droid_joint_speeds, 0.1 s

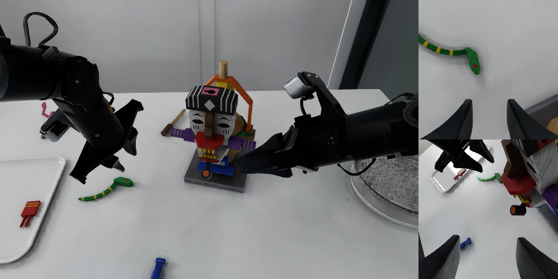R joints 7 87 -46 76 55 -83, 297 -86 180, 25 81 -53, 72 -52 -46, 47. L joints -22 104 -73 2 43 -84, 388 143 98, 31 -9 -95, 82 -48 31, 30. Camera -2 -21 470, 76 1 -65, 0 -100 -1

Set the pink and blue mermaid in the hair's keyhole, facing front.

[0.00, 0.00, -0.01, -0.01, 0.00, 0.02, 0.52, 0.08, 0.26, -0.28, -0.07, 0.29, -0.05, 0.70]
